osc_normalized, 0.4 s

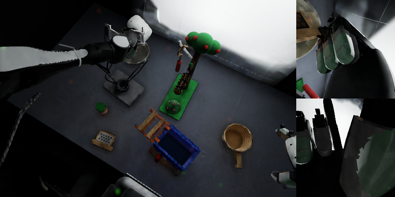R 421 -273 185, 10 39 -91, -92 -33 -24, 95, tips 29 132 73, 30 10 82, 22 75 8, 38 73 -4, 53 71 -16. L 581 322 75, 0 -1 -100, 100 2 0, 83, tips 22 -126 81, 23 -19 85, 19 -74 16, 36 -73 4, 52 -73 -8. Camera 186 16 740, 32 19 -93, 51 -86 0

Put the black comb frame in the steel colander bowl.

[0.000, 0.000, 0.000, 0.000, 0.000, 0.000, -1.00, 0.000, 0.000, 0.000, 0.000, 0.000, 0.000, 0.000, 0.000, 0.000, 0.000, 0.000, 0.000, 0.000, 0.000, 0.000, -0.002, -0.003, -0.004, -0.012, 0.006, -0.021, -1.00, 0.000, 0.000, 0.000, 0.000, 0.000, 0.000, 0.000, 0.000, 0.000, 0.000, 0.000, 0.000, 0.000, 0.000, 0.000]
